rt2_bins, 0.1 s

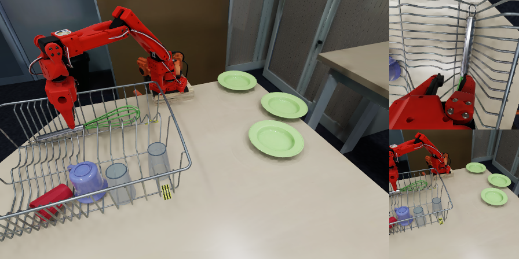R 116 -238 74, 6 -8 -100, -99 -12 -5, 27. Camera 562 -98 382, -72 22 -66, 28 96 1

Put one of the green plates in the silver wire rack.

0 134 133 133 127 128 143 189
